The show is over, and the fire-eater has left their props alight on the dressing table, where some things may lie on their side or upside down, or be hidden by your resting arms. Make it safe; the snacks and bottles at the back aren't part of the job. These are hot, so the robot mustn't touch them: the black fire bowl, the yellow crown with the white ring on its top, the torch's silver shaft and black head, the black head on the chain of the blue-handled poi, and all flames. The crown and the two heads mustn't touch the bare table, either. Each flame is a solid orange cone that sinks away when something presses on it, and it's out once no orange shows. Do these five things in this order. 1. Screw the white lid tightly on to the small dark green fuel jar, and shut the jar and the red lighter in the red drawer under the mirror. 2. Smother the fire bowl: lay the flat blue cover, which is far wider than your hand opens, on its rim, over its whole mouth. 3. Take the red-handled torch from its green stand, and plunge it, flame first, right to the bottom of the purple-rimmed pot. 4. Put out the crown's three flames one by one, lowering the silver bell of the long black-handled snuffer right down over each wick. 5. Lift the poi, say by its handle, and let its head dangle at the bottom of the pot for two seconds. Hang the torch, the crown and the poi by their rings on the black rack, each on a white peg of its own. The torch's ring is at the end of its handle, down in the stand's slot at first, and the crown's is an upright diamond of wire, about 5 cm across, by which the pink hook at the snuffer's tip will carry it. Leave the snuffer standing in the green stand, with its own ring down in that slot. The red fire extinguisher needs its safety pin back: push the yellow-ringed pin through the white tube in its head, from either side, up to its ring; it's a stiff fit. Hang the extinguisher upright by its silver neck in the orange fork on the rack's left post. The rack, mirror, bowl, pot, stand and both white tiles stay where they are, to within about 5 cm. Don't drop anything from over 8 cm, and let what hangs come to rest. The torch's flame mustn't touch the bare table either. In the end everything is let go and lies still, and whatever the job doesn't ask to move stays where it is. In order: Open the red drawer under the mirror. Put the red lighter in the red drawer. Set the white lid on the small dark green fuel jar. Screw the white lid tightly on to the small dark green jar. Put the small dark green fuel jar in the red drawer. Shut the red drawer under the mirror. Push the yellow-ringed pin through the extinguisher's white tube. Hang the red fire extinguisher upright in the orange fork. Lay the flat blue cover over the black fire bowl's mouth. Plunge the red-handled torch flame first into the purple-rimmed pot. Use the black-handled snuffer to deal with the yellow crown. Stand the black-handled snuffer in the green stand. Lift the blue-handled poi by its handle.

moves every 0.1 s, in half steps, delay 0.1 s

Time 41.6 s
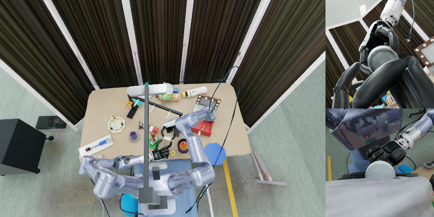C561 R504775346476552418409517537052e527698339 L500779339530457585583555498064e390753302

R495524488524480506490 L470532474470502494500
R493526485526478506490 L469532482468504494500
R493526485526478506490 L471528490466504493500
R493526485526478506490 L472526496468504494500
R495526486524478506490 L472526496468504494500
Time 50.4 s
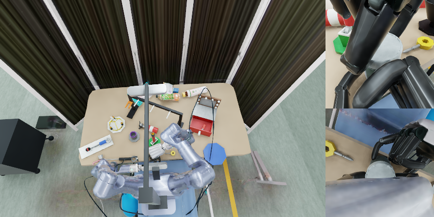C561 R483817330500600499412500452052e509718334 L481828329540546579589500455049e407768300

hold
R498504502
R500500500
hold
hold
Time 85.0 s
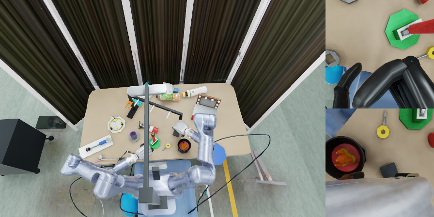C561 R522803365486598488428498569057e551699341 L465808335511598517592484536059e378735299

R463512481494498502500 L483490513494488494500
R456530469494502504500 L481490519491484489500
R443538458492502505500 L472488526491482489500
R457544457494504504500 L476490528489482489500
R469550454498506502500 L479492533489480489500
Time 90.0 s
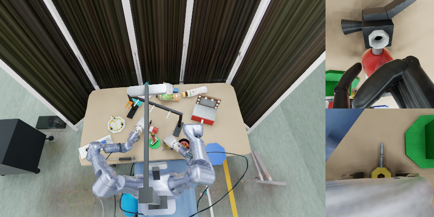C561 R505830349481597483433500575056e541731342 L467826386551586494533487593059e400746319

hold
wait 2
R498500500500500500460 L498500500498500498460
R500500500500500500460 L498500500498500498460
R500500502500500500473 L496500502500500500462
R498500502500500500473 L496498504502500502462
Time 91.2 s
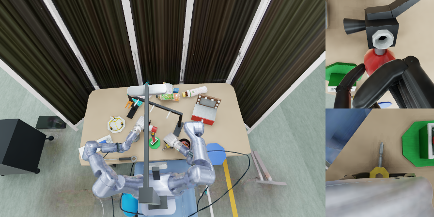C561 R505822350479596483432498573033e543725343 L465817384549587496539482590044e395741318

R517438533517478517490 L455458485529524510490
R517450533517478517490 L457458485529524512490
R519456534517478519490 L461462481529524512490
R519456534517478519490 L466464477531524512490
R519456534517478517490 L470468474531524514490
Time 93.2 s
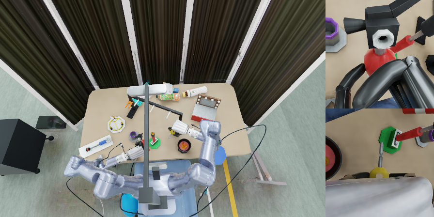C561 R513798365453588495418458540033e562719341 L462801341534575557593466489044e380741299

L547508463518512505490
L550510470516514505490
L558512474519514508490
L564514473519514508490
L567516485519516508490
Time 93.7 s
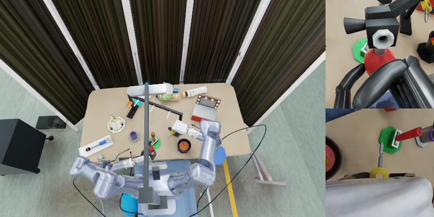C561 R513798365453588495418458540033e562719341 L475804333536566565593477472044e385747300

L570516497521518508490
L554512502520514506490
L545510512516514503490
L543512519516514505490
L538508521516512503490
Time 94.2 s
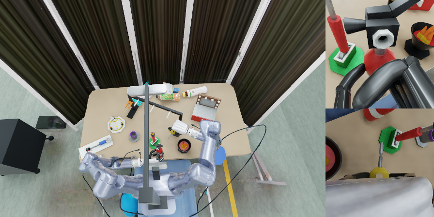C561 R513798365453588495418458540033e562719341 L489809333542558570589489456044e393753306

L531506514512510503490
L519500512508506501490
L517500509506506500490
L517502509506506500490
L515500509506504500490
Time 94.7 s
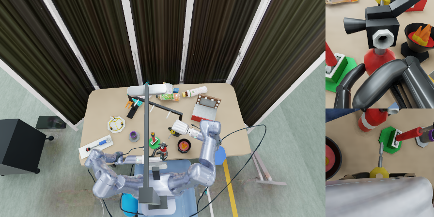C561 R513798365453588495418458540033e562719341 L495811336545553571586495449044e399754311

L513498507506504500490
L513500507506504500490
L513500507506504500490
L513498507
L508496505
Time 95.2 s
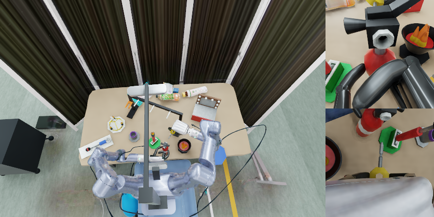C561 R513798365453588495418458540033e562719341 L499812338547551572584499446044e403755313

L504496500
L502496500
L502496500
L502496500
L502494500
L500494500
L500496502
L500496502
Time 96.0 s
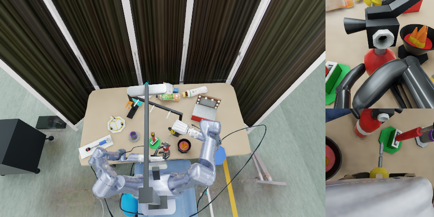C561 R513798365453588495418458540033e562719341 L499812338547551572584499446044e404755314

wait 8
R496498494500496502490 L500506500
R495498488500492502490 L500512500502502502490
R495500484498490502490 L502516498
R499502490498494500490 L502510496
R499502490498494500490 L502508496
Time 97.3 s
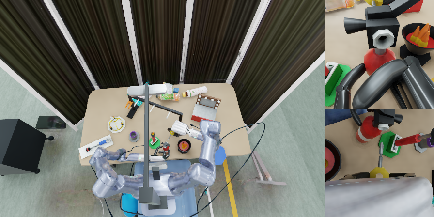C561 R512797363452587492417457536033e562719341 L499814339547550573584500446044e405756314

R497502488498492502490 L502510496
R495500486500492502490 L502514496
R499502488500494500490 L502512496
R500502494 L502506496
L500502496
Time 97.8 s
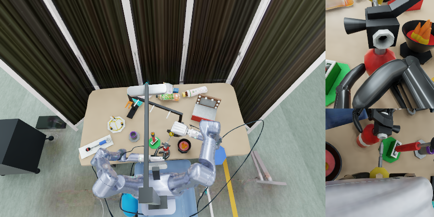C561 R511797361451587490416456532033e562720341 L499816339547550573584500446044e406758313

L500502496
L500502496
L500502496
L500502496
L500502496
L500502496
L500502496
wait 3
R498500494
R497500490
R495500488
R493500487
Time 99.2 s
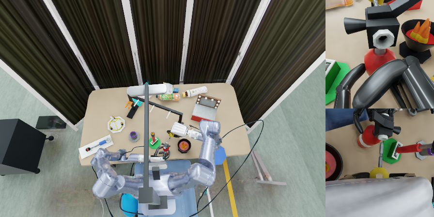C561 R511797360452587489415457532033e562720341 L499816339547550572584500445044e406758313

R493500485
R493498487
R493498487
R493498487
R495498488
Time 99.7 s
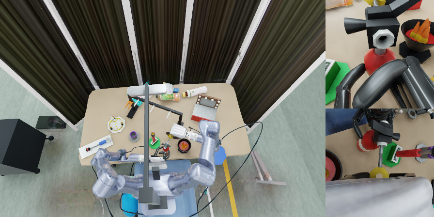C561 R509797357452587489415457532033e561720341 L499816338548550572584500445044e406758313

R493498487
R493498485
R493500487
R493498487
R493498485
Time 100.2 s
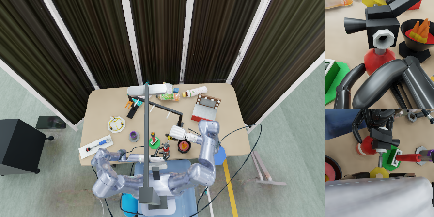C561 R508797354452587489415457532033e561720341 L499816338548550572584500445044e406758313

R493498487
R491498485
R491498483
R491498485
R493498487
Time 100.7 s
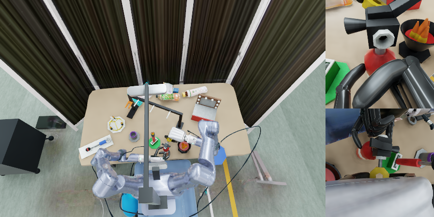C561 R506797351452587490415457532033e560720341 L499816338548550572584500445044e406758313

R491498485
R491498485
R491498485
R491498485
R491498485
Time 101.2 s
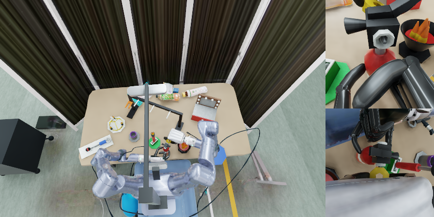C561 R505797348452587490415457532033e560721341 L499816338548550572584500445044e406758313

R491498485
R490498479
R488498479
R489498481
R491500483 L500502504
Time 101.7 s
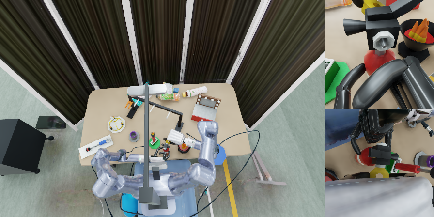C561 R505797347452588492416457532033e560721341 L499816338548550572583500445044e406758313

R491500485 L500502504
R491500485 L500502504
R493500485 L500502506
R493500485 L500502506
R491500485 L502502504
R491500485 L502502504
R493500485496498502525 L500502506
R493500485496498502525 L500502506
R493500485496498502519 L502502504
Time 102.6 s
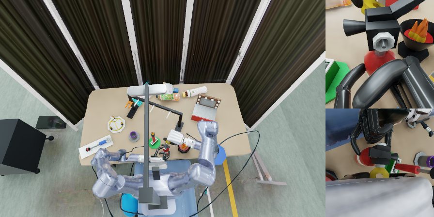C561 R504797346452587491416457532038e560721341 L499816338548550572583500445044e406758313

R498498500500500500505 L502502500
hold
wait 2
R518498521496504502500
R539496545492506503500
R541498545496506502500
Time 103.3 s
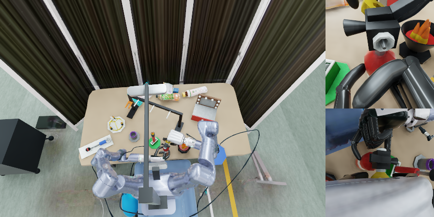C561 R505797347450586487417457534044e561721341 L499816339548550572584500445044e406758313

R553498518490512505500
R567494495477520510500
R567496483475520510500 L481478490500498496490
R558496478477518510500 L463454483503494490490
R542498481483514507500 L465456487503496490490
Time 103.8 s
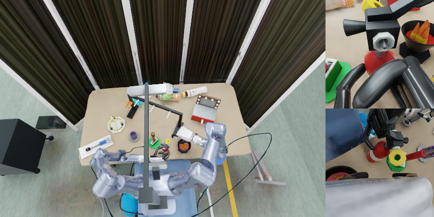C561 R519796349442579480426458552044e570721337 L497814338547549573584499446044e404757312

R537498485488512505500e538498479 L457470485503494486490
R538496481483514507500e542498475 L444474478507492483490
R542498481481514509500 L434476471506492480490
R525498488490510505500 L457480483503494486490
R527498488492510505500 L458476495501492488490
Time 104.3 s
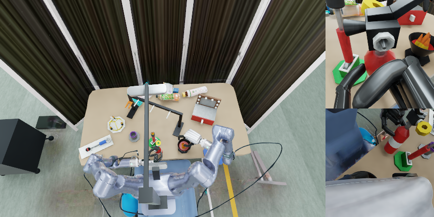C561 R529795344435572476435462566044e579722332 L485807333548540578587491451044e396758304

R535496483485512509500 L444468500499488484490
R544498479483514509500 L430466501499486484490
R527498486490510505500e530494476 L454476500499490490490
R527500486490510505500e532494472 L460474519494488494490
R533496485485514509500 L455466537488484495490
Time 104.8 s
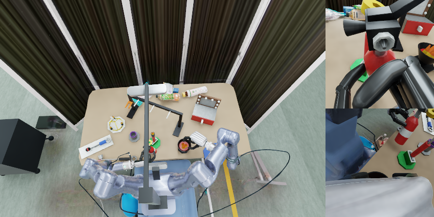C561 R536794341428564475444467576044e585722327 L473802333544537582590482459044e392757298

R542498481485514509500 L448460546486480495490
R527498488492508505500 L466474527492488497490
R527500486492510505500 L469478532494488500490
R533496483487514509500e529500466 L464476547490482501490
R542498479485516511500e533498458 L455472559490478501490
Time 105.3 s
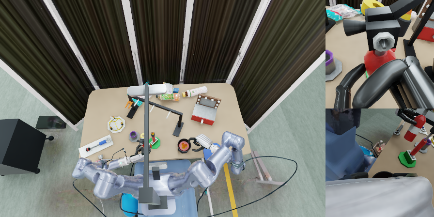C561 R544793337420556477455472585044e590723322 L464796342533545583594478474044e385750298

R527500488491510507500 L469480538494486500490
R527500488492510505500 L471484538498486502490
R533496485487512511500 L464486551498482506490
R540498481487514511500 L455486563498478506490
R527500486492510505500e520498469 L473488540498486504490e489486491
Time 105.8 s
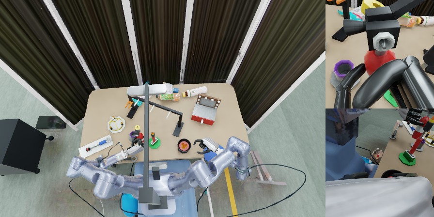C561 R552793333413545480468479592044e596724314 L454793355518550584598481491044e381743298

R525500486491510507500e521494467 L475492538500486504490e491490489
R531498484487514511500 L466494552501480508490
R538500481485516509500 L457494563501478510490
R527500488492510505500 L473492540502486504490
R525500488492510505500 L475492540502486506490
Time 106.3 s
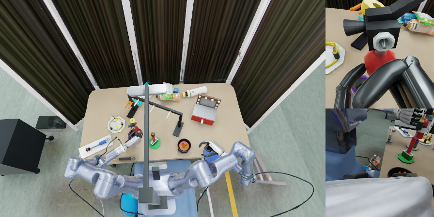C561 R559792329408536485479487597044e600724307 L446793367501552585599488506044e379740297

R527498486487512509500 L468494552501482508490
R533500483483514511500e515494467 L459494563501478508490
R523500488489508507500e512492473 L475494540502486504490
R521502488490508505500 L475498538502486504490
R523500488485512509500 L468504552502482506490
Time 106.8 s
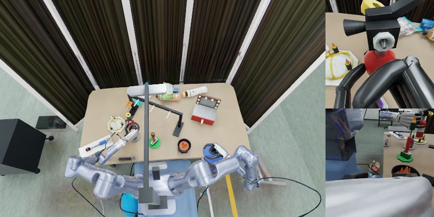C561 R566792326404527490489497599045e602724301 L439794379485552584598495521044e379740298

R529502484483512509500 L461506561500478506490
R521502490490508505500 L477502538500486504490
R519502489490508503500 L477512534500486500490
R519502487483510509500 L473524544500484500490
R521504486483510507500 L468528546500482500490
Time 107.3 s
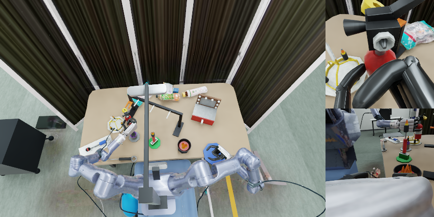C561 R570792323402518496498509600045e603723299 L431798390470552580594499535044e381743299

R517504489488506505500 L479518533500488500490
R515502491488506505500 L486514527500490500490
R513502493490506503500 L488512525500492498490
R511502493492506503500 L490510521500492498490
R508502495492504503500 L493506517502494498490
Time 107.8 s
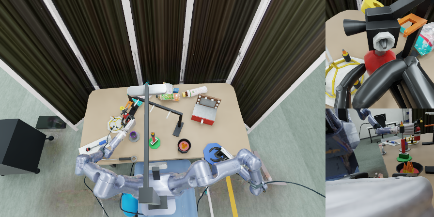C561 R574792321401512501503520598045e604723298 L426804398461553575589501546044e386749302

R508502495492504501500 L495504516
R506502494494502502500 L493502513502496500490
R504502496496502502500 L495500512
R504502496496502502500 L495502512500496498490
R506502494494504504500 L495502512
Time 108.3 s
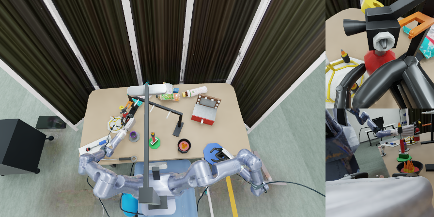C561 R575792321401510502505525597045e604722297 L424807401459554574588501548044e389751303

R506502496 L497500510
R504502496 L500494504
L502492502
L502492500
L500492500
L500492502
L500492502
L500492500
L500492500
L500492502
L500492502
L500492500
L500492500
L500492502
L500492502
L500492500
L500492502
L500492502
L500492500
L500492500
L500492502
L498494502
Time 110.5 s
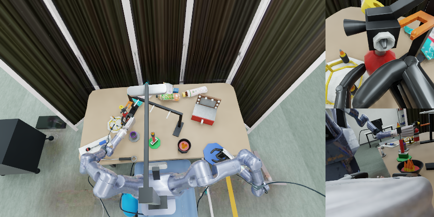C561 R576792320400509503506527596045e604722297 L424808402458554573587501549044e390751304

L498494502
L500492500
L502492500
L502492500
L500492502
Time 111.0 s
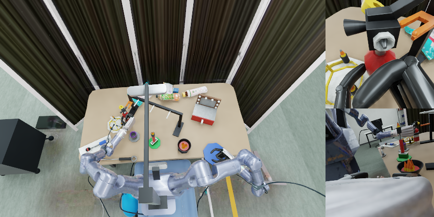C561 R576792320400509503506527596045e604722297 L424808402458554573587501549044e390752304

L500492502
R514502499488506503500 L506496521502498498490
R528504500475512508500 L511500541
R533506492471516508500 L510496531
R529504484471518510500 L503492510
R528504478471520512500 L500494502
R526504476471520512500 L500494502
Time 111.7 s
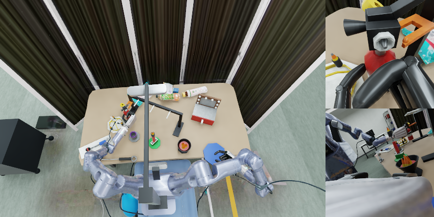C561 R582793318401501516515549586045e604719298 L425809407458554573587500550044e394753307

R526504474471520510500 L500494502
R528504474473520510500 L500492502
R528508474473522510500 L502492502
R526512474473522510500 L502492502
R524516478473522510500 L500492502
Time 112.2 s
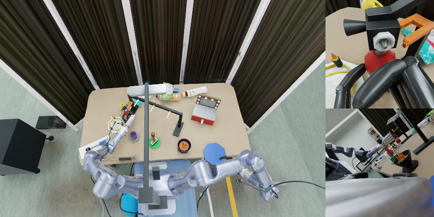C561 R590794312407497537524571566045e604718296 L425809408458554573587501550044e394753307

R522520480473522512500 L500492502
R519528483475522514500 L500492502
R517534483475522514500 L500492502
R515542485477522514500 L500492502
R515546489477522514500 L500494502
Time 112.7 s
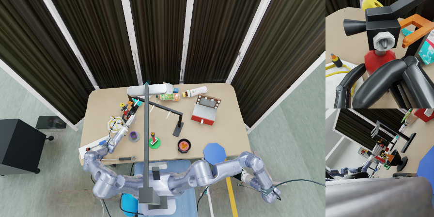C561 R595801308418497557526587542045e604721295 L425809408458554573587500550044e394753307

R513550493477524516500 L500496500
R512550497479524514500
R508550501479524512500
R508550503477524512500
R505550508477524512500
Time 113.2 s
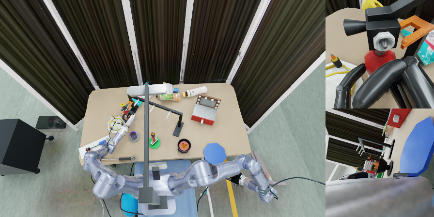C561 R599813307434500576519597517045e603728295 L425808408458554573587500550044e394753307

R505550512477524510500
R501530508488512505500
R499526508490510503500
R503530510486516505500
R499528512488514505500
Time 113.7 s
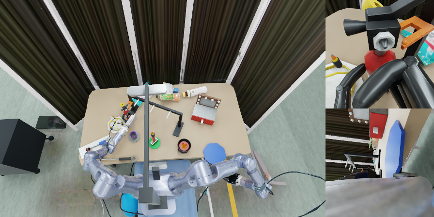C561 R600823309449509585513599498045e602732298 L425808408458554573587500550044e394753307

R499518508492508503500
R500516506494508504500
R500516504494508502500
R498514506494506502500
R499514508494506504500
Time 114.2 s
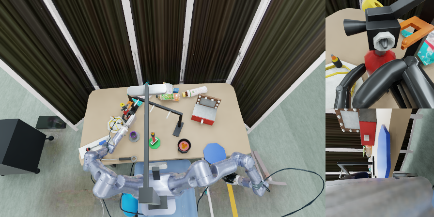C561 R600828311457514589510599489045e600734300 L425808408458554573587500550044e394753307

R500514506494506504500
R500514504494506502500
R498508502
R498504502
hold
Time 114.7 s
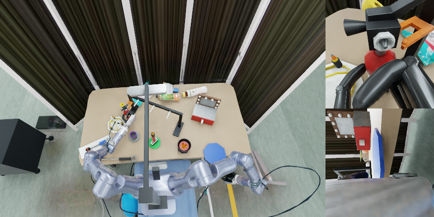C561 R601831312461517591507599485045e599735302 L425808408458554573587500550044e394753308

hold
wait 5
R495502510498500500487 L507498513
R490504519498500500487 L512498523500504502490
R488502523 L518500529
R492502519 L516502527
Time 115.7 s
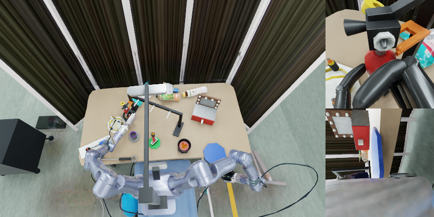C561 R599831315461518590507598484039e598735304 L426807411459554574587500549044e395753309

R495502514 L513504517
R497502510 L509504515
R495500508 L509504517
R495500510 L509504515
R495500508 L507504511
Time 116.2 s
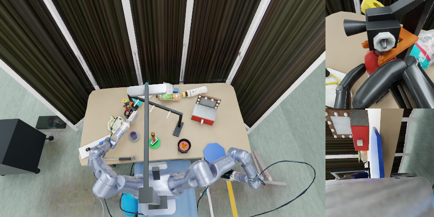C561 R598832317461518590507598483039e597735307 L428807416459553574588500548044e400753313

R497502508 L506510506
R495502508 L504516504
R495500508 L504518502
R498500506 L504512500
L502506500
